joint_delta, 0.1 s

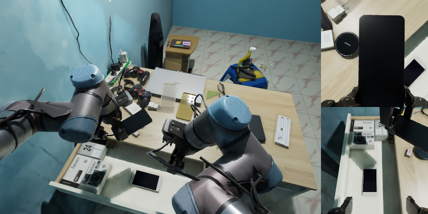R joints -42 -90 -118 -44 105 142, 399 33 198, 1 39 -92, 100 -2 0, 88. L joints -78 -87 -121 -58 84 -123, 467 245 156, 9 -9 -99, -70 -72 0, 74. Camera 151 7 762, 61 15 -78, 24 -97 1

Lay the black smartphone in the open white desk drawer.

R503504536461499503500 L487535502451480647484
